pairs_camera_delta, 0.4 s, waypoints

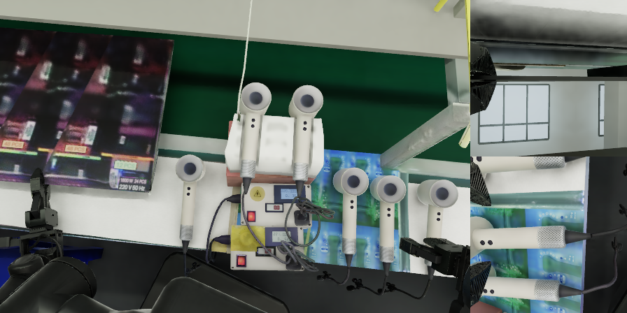R 463 214 999, -22 -13 97, -97 -6 -23, 67. L -568 44 1111, -18 -94 28, 0 -28 -96, 2. Camera 1148, 0 -28 -96

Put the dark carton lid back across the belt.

R: position x=+0 y=+0 z=+0 rotation rx=-0.1 ry=+0.0 rz=+0.0 grip=+1 | L: position x=+16 y=-111 z=+18 rotation rx=+2.5 ry=+0.2 rz=+1.0 grip=-2
